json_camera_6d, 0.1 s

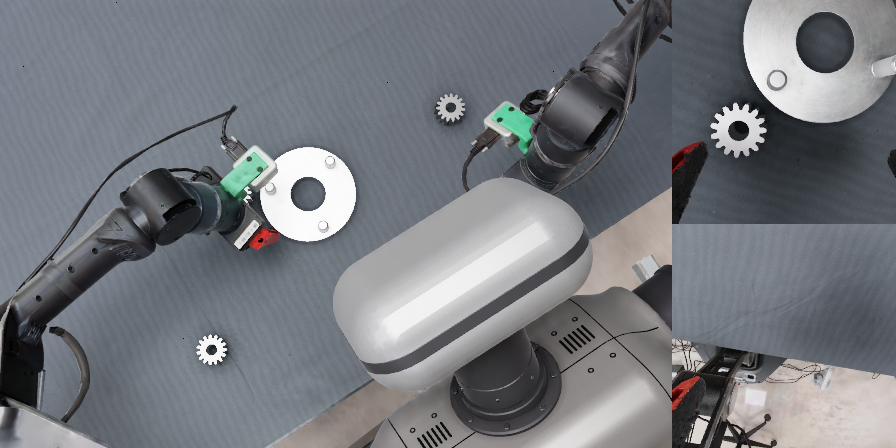R 251 -49 1064, 2 26 97, 74 -66 16, 98. L -121 -18 1146, 30 -1 95, 71 67 -22, 99. Camera 1208, 0 -15 -99
{"right": {"position": [0.251, -0.049, 1.064], "rotation": [-0.677, -0.709, 0.198, 0.736, -0.658, 0.162], "gripper": 0.098}, "left": {"position": [-0.121, -0.018, 1.146], "rotation": [0.641, -0.738, -0.211, 0.705, 0.674, -0.219], "gripper": 0.099}}

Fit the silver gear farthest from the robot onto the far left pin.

{"right": {"position": [0.251, -0.049, 1.064], "rotation": [-0.677, -0.709, 0.198, 0.736, -0.658, 0.163], "gripper": 0.098}, "left": {"position": [-0.135, -0.032, 1.158], "rotation": [0.701, -0.675, -0.231, 0.652, 0.737, -0.178], "gripper": 0.099}}
